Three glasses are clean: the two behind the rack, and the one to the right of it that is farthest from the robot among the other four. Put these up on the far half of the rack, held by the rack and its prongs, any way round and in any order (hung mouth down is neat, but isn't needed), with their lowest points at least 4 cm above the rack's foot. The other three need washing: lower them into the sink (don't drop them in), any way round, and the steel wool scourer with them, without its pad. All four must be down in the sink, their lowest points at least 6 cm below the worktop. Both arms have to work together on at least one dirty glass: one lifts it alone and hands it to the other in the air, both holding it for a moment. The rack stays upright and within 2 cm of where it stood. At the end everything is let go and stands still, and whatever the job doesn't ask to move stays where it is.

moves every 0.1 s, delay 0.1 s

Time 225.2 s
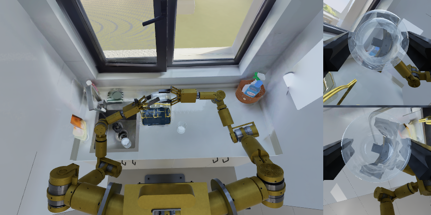C563 R492721382400500501500595469066e610745323 L494719382590484540524442422066e403771287

R500500501500500500521
R500500500500500500506 Le487501502
R512500499 Le484501502
R523501500 L499504500
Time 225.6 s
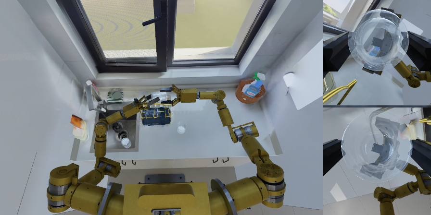C563 R494720382400499501499595470087e612746322 L494720382590485540525442422066e401771287

R536503501502501499500
R545503500504501498500
R548508501512501493500 L496496501498497503490
R548511502520502489500 L491493502496494506490e488498506
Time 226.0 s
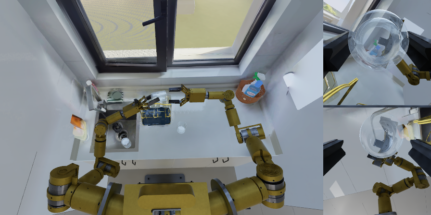C563 R508720381400502501501597475087e621746321 L493720382590486541526441423066e400771288

R548511501522502489500 L483491500493492511490e487493517
R547512501523502488500 L476493498490491516490
R546511501523502488500 L469494495490493518490
R546511501523502488500 L466499490489496519490
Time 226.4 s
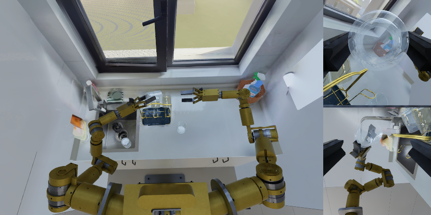C563 R530725381402518507519597514087e639743319 L483720381584515552548436440066e395764299

R547512501522502488500 L462508489488499521490
R547512500522502488500 L460513487488501521490e483450551
R547512500523502488500e532499481 L457519485489503521490e487454540
R547513500523502488500e530501478 L458524483488505520490
